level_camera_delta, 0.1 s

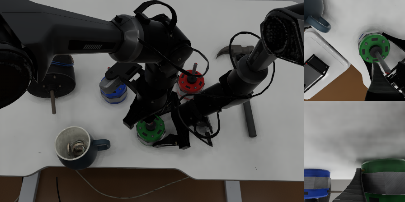R 15 663 255, -74 66 -14, 18 0 -98, 70. L 3 558 254, 1 100 1, 66 -1 75, 30. Camera 685, 1 89 45, 100 -1 0

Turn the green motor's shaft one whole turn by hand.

R500500500500500500488 L498504500499497501499
